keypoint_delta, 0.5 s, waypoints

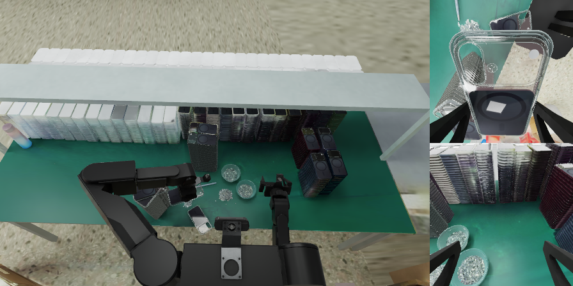R 294 1089 541, 3 37 93, 100 1 -3, 99. L -123 1022 438, -15 99 -5, 33 1 -94, 74. Camera 1356, 1 82 57, 100 -1 0

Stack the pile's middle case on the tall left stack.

L355506544535498520483499440
